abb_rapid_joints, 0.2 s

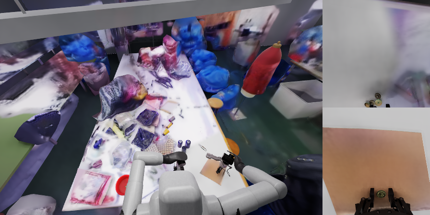R joints 76 80 -117 -92 43 40 31, 294 -459 19, 0 0 -100, 72 -69 0, 28. L joints -81 -6 117 -77 2 3 -62, 316 -93 45, 0 0 -100, -13 99 0, 25. Camera -42 59 1247, 70 -4 -72, -8 -100 -3
T_ROB_R: MoveAbsJ [76.2,79.9,-117.2,-91.8,42.9,40.0,30.9], vmax, fine, tool0;
T_ROB_R: g_MoveTo 27.6;
T_ROB_L: MoveAbsJ [-81.4,-5.7,117.3,-77.3,1.7,2.8,-62.1], vmax, fine, tool0;
T_ROB_L: g_MoveTo 24.7;

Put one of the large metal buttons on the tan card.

T_ROB_R: MoveAbsJ [78.2,82.0,-116.6,-94.0,40.8,41.8,33.3], vmax, fine, tool0;
T_ROB_R: g_MoveTo 29.6;
T_ROB_L: MoveAbsJ [-80.4,-6.1,116.5,-75.9,2.9,1.7,-62.8], vmax, fine, tool0;
T_ROB_L: g_MoveTo 24.8;
